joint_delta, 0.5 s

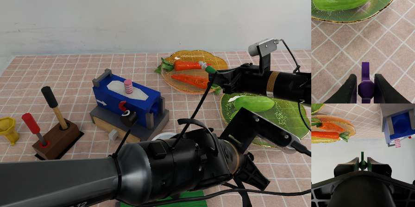R joints 2 107 -61 -73 -46 62, 464 -128 167, 64 70 -32, -68 70 20, 16. L joints -64 107 -77 24 26 -36, 253 -136 124, 44 -48 -75, -74 -68 0, 15. Camera 13 19 529, 70 1 -71, -1 -100 -3

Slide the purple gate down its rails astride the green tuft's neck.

R500500500500500500484 L547449436426616591485
